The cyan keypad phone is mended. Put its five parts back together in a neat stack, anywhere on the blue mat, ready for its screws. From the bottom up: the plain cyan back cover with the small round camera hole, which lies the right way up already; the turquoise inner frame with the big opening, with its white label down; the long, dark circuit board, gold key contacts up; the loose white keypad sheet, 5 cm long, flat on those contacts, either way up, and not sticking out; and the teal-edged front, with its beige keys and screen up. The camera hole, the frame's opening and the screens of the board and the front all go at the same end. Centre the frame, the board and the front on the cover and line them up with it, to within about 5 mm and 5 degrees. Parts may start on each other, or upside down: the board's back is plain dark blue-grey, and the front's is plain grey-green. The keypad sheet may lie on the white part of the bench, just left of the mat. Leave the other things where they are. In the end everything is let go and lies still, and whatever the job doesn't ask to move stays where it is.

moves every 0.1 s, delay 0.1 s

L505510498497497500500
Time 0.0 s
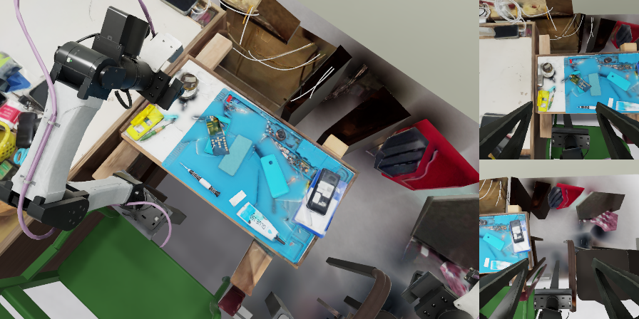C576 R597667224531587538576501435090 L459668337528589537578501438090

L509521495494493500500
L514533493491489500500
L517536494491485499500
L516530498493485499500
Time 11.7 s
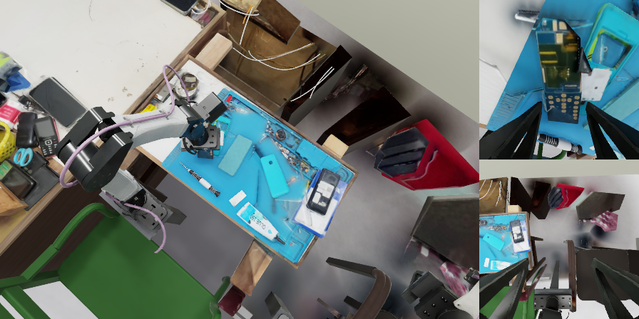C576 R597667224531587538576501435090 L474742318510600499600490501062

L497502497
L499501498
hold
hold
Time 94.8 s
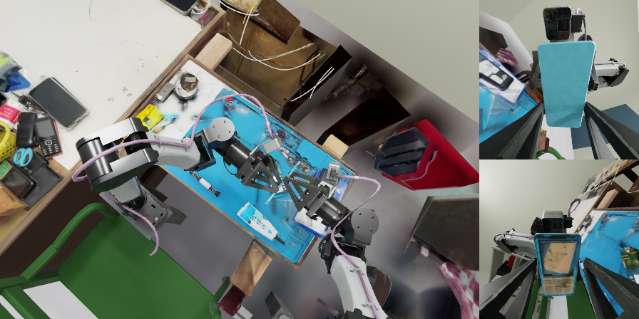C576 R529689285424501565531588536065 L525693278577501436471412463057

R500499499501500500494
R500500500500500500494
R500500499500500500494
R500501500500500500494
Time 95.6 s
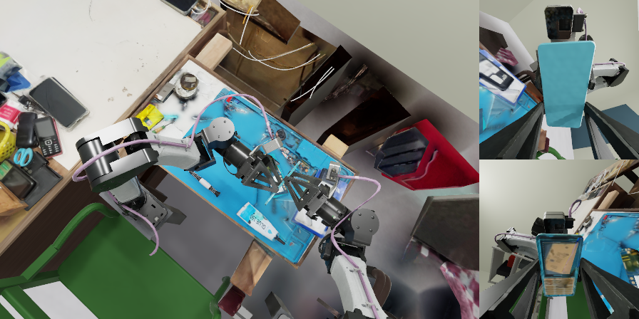C576 R529688285424500565531588537055 L525693278577501436471412463057

hold
hold
hold
L499500499500500500516
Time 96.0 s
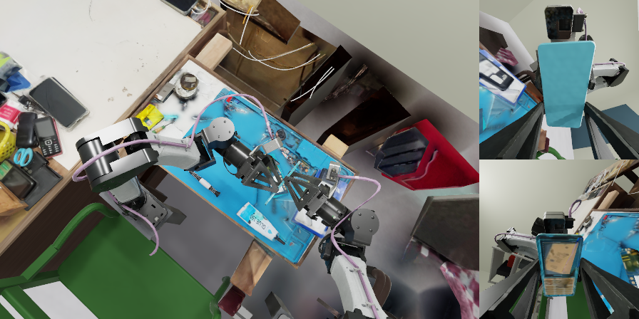C576 R529688285424500565531588537055 L525693278577501436471412463057

L500500500500500500516
L500500500500500500510
hold
hold
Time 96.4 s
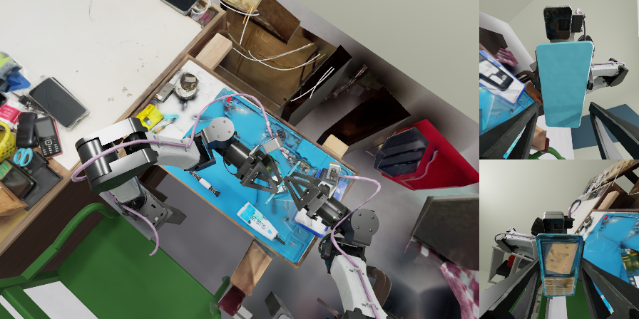C576 R529688285424500565531588537055 L525693278577501436470412463071

hold
R506504496496500500500 L490501508498500502500
R513507492492500499500 L480501516497500504500
R513512495485500499500 L476501518493500511500
R511513499480500498500 L476504514488500518500
R505510503478500497500 L481508505483501524500
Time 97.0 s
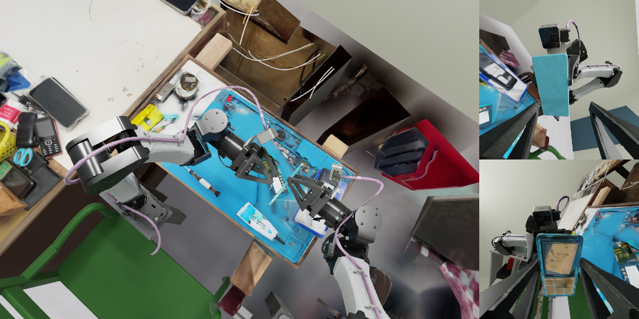C576 R532693285425507566532591527055 L521690284579501438472411463071

R504510504476501496500 L485513502480501528500
R504514503475502493500 L488515503479500529500
R504517502474503490500 L490512505479499529500
R503519500476502486500 L489510505479498529500
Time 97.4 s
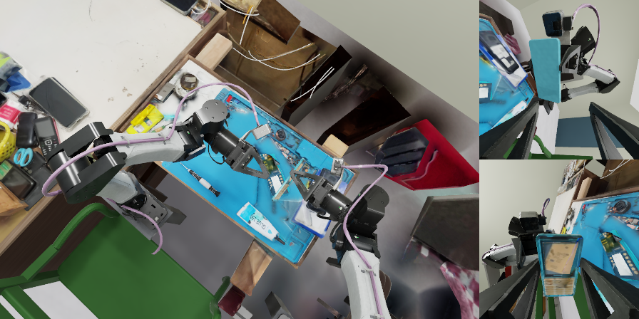C576 R535696289427524564536593506055 L517690286578508438492403476071

R502522499476501484500 L489509504478498529500
R502526497478500481500 L488509503478498529500
R503529497478499479500 L488510502478497529500
R503528495481497478500 L487509502478496529500
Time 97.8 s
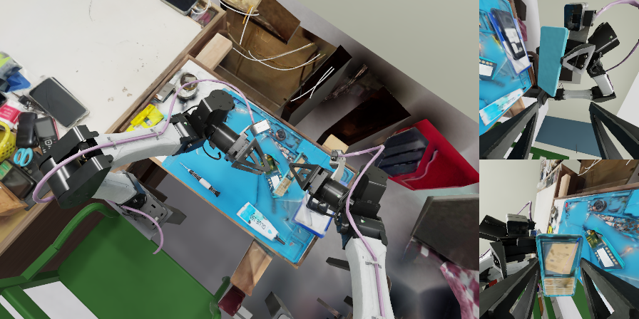C576 R536700292434547559551585489055 L516690288577516439515401492071

R505524495483495477500 L486508502479495528500
R506522494485493476500 L486507503480494528500
R506520494486492476500 L486508504480493529500
R505519494487490476500 L485508504481492530500
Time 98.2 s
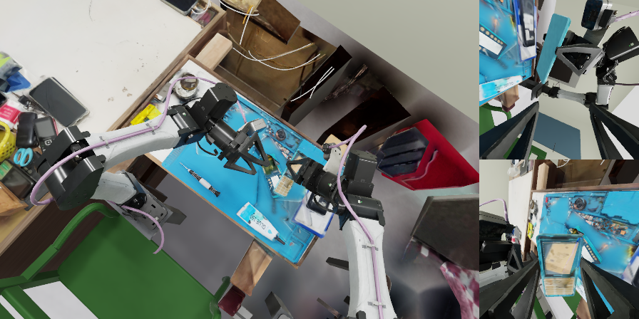C576 R537706294446568549569569481055 L513690290576524439536407509071

R505518493487489476500 L484508505482492530500
R506517493488487477500 L483509505483491531500
R506516493488487477500 L482510506484490532500
R507515492488485478500 L480512506484489533500
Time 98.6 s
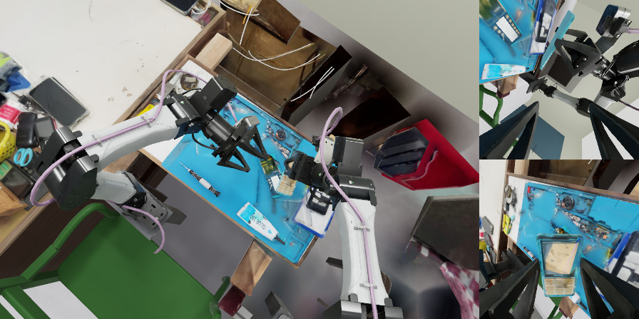C576 R538711297459583538585549484055 L511689292574533441554419523071

R507515492488484479500 L479513507485489534500
R507514492488483480500 L477514509487488534500
R507514491487483480500 L475514510489488535500
R507514491487482481500 L472515510491487535500
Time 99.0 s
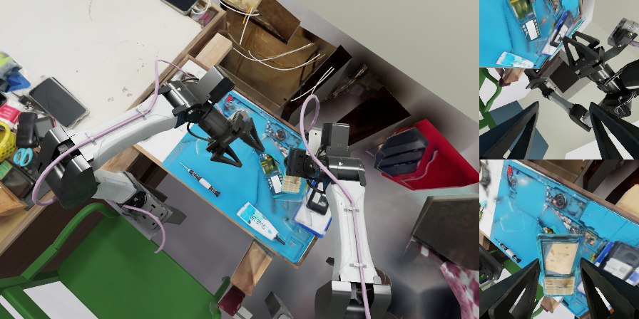C576 R539715299473592528595529494055 L507688296570547446569436534071

R506514490486481482500 L470515511493487535500
R507515490486480483500 L465519515494487535500
R507515489486480484500 L461523518496487534500
R506510486487484488500 L466523513495490528500
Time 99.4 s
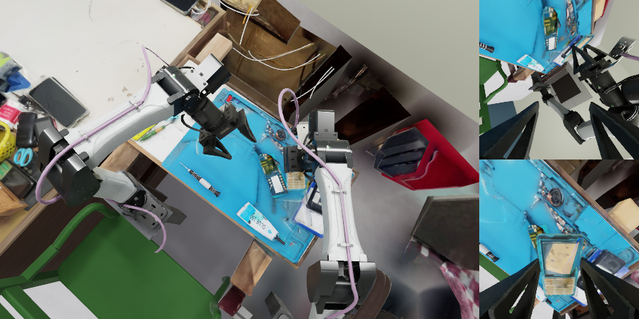C576 R540720302487598517599512510055 L501688302563563455577453543071

R506511486487485490500 L469526508494493521500
R507512488488486491500 L474526505494496516500
R507513490489487492500 L476527505494497512500
R505512488489489494500 L480525501493499510500
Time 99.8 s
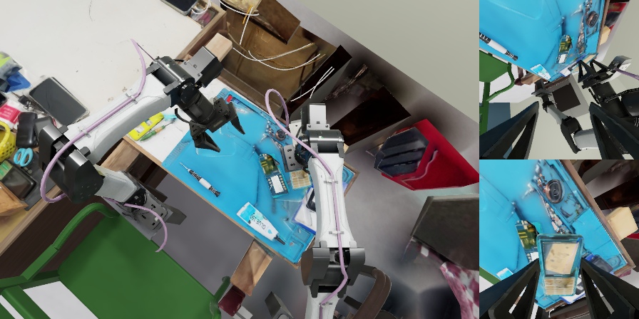C576 R542724304495599510597502523055 L495692308557573461580464549071

R504510487490492496500 L484521495493500509500
R503507488492495498500 L488516493493501508500
R502507489493496499500 L489514491493500507500
R502507490494497499500 L489513491492500507500
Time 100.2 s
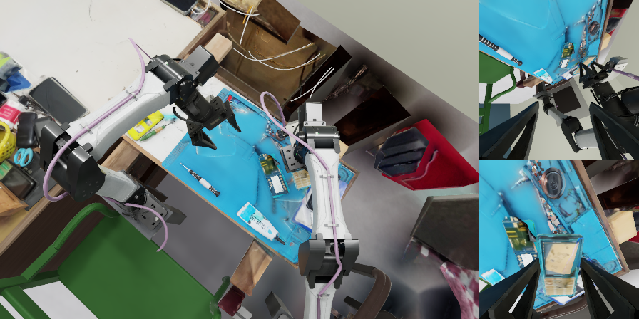C576 R543728304499600506596499530055 L493695310555574462580465549071

R502508492494497499500 L490513491492500507500
R503508492494498499500 L490512491492500507500
R503508493494498500500 L491511493493500506500
R502505491494499500500 L493507495495499505500
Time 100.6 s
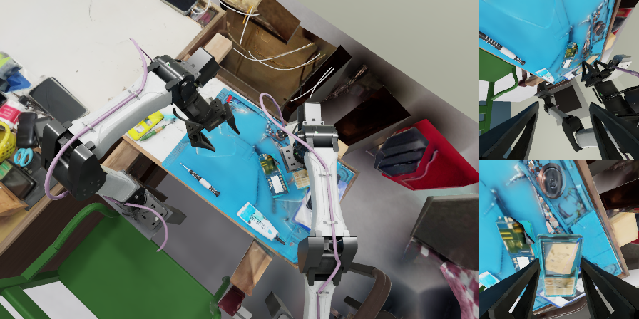C576 R543731305500600505595498532055 L492697308553574459581469549071

R502502490495499500500 L496503497497500503500
R501499488495499500500 L498501498
R502499488495499500500
R502499488495500500500
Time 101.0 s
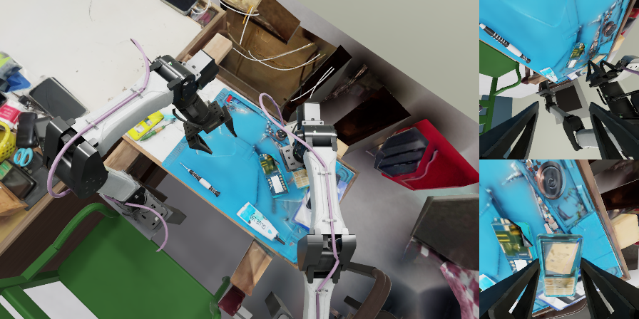C576 R543732305500600505595498532055 L490698307551574456582474551071

R502498489495500500500
R501498489495500501500
R500498491496500501500
R500498495
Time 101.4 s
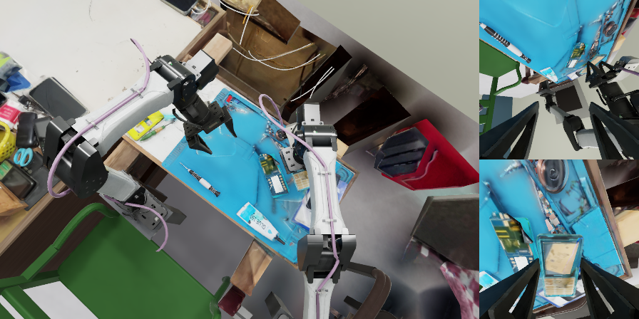C576 R543732303501600501595499533055 L490698307550574456582474551071

R499498499
R499498501
R499498502
hold
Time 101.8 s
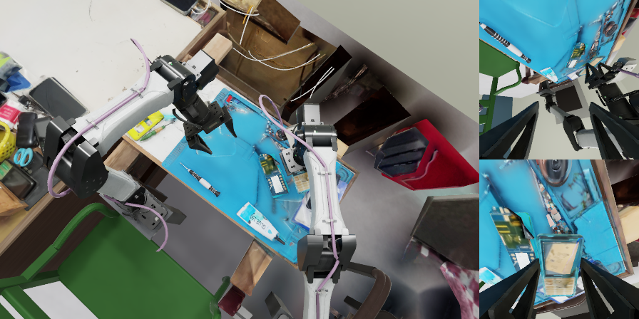C576 R543732302501600500594500533055 L490698307550574456582474551071

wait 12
R489501500
R479502500501499499500
R469503498
R462504496501500499500
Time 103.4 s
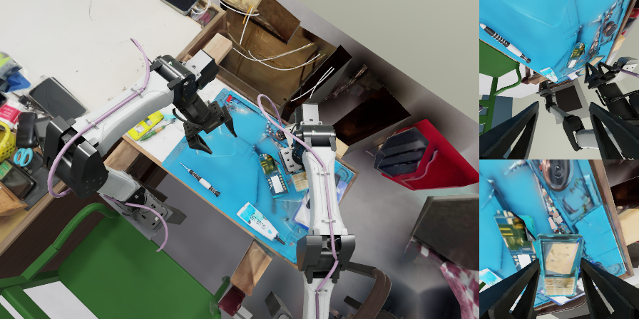C576 R541732303500600501594500533055 L490698307550574456582474551071

R465501496
R475496498503502499500
R484492501505503499500
R488492501504502499500
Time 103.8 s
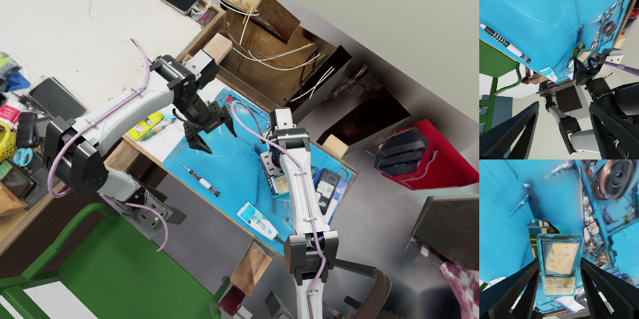C576 R529737301500600499593500536055 L490698307550574456582474551072

R491489502505502499500
R492487503505502499500
R494487501504502499500
R495488500504501499500
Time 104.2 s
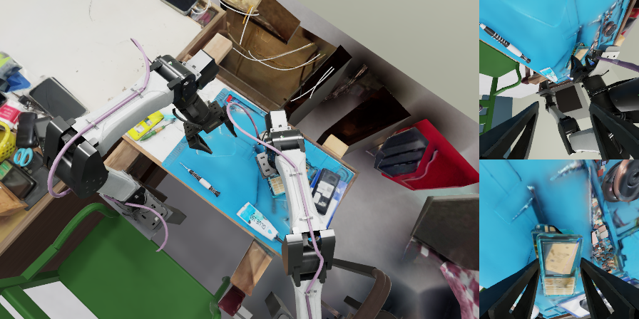C576 R527739301500600500594500534055 L490698307550574456582474550072

R498490500503501499500
R499492500503501499500
R499493499
R499494499
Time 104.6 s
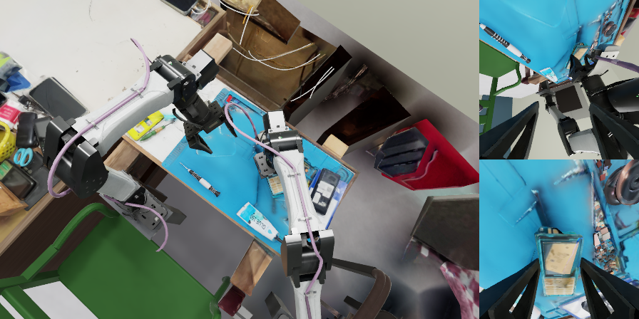C576 R526739302500600501594499534055 L490698307550574456582474550072

R500495499
R500495499
R500496499
R500495499
